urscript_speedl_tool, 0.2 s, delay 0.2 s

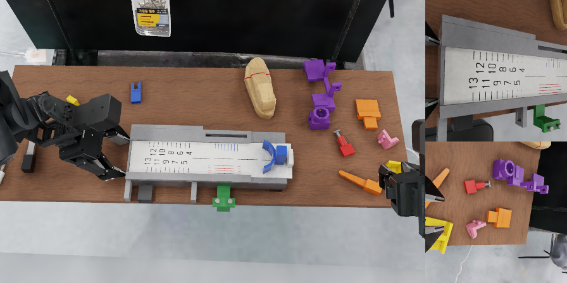R 320 760 295, 0 77 64, 99 -9 11, 30. L -174 815 349, 57 82 -1, -1 0 -100, 62. Camera 936, 0 91 42, 100 0 0

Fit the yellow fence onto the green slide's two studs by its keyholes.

speedl(in_tool([-0.027, 0.048, 0.015, -0.14, 0.17, 0.40]), a=5) # right
rq_move(183) # right
speedl(in_tool([0.000, 0.000, 0.000, 0.00, 0.00, 0.00]), a=5) # left
rq_move(108) # left
